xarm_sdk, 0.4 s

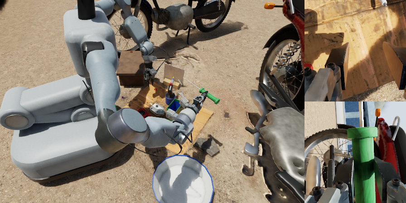R 485 -313 466, 86 50 7, -6 -3 100, 22. L 363 211 151, -4 -35 -93, -94 -30 15, 37. Camera -20 -871 1109, 24 66 -71, 94 -35 0
right.set_servo_cartesian([484.7, -313.2, 466.4, 85.8, 0.2, 120.3])
right.set_gripper_position(184)
left.set_servo_cartesian([363.0, 211.1, 150.8, 170.8, -18.8, -69.1])
left.set_gripper_position(313)

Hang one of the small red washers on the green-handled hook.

right.set_servo_cartesian([484.7, -313.1, 466.4, 85.8, 0.2, 120.3])
right.set_gripper_position(5)
left.set_servo_cartesian([398.7, 251.6, 135.3, 173.4, -13.3, -71.7])
left.set_gripper_position(310)
